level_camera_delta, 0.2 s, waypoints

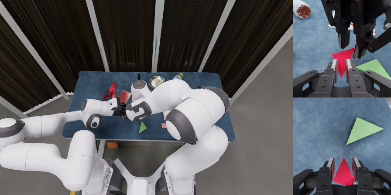R -31 1029 518, 0 100 0, -56 0 -83, 29. L -85 1030 526, 80 58 17, 21 0 -98, 13. Camera 1127, 1 85 53, 100 -1 0

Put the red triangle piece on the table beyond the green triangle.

R525488492500483503497 L501500500500501500487
